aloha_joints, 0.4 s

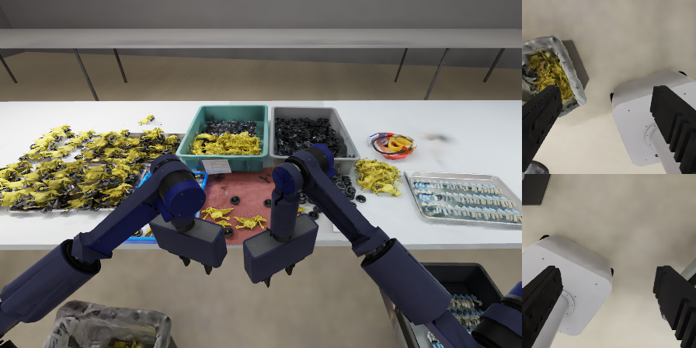R joints 2 101 52 -66 26 113 13, 619 -38 120, -1 1 -100, 50 -87 -1, 51. L joints -11 97 -40 -70 -43 114 -35, 641 149 124, 1 -1 -100, -35 -94 0, 51. Base. Camera 326 0 653, 78 0 -63, 1 -100 0
[-0.193, 1.698, -0.706, -1.221, -0.753, 1.982, -0.619, 0.63, 0.030, 1.759, 0.905, -1.159, 0.452, 1.973, 0.233, 0.62, 0.000, 0.000, 0.000]

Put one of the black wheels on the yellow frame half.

[-0.193, 1.698, -0.706, -1.222, -0.753, 1.982, -0.619, 0.61, 0.030, 1.759, 0.905, -1.159, 0.453, 1.973, 0.233, 0.61, 0.020, 0.001, 0.000]
